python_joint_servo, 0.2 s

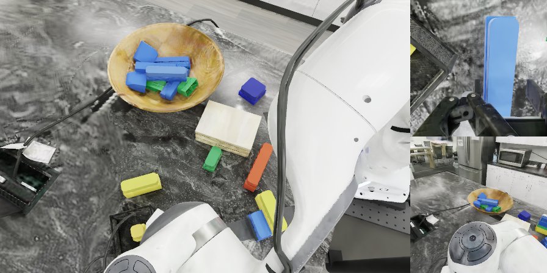R joints 18 31 33 -102 -18 125 -21, 442 470 24, -4 -1 -100, -98 22 3, 58. Camera 385 428 697, 13 -43 -89, -95 -31 1
arm.servo_j([0.306, 0.534, 0.570, -1.774, -0.310, 2.183, -0.370])
arm.gripper.move(0.058)

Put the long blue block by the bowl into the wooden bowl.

arm.servo_j([0.340, 0.565, 0.543, -1.749, -0.354, 2.216, -0.320])
arm.gripper.move(0.017)
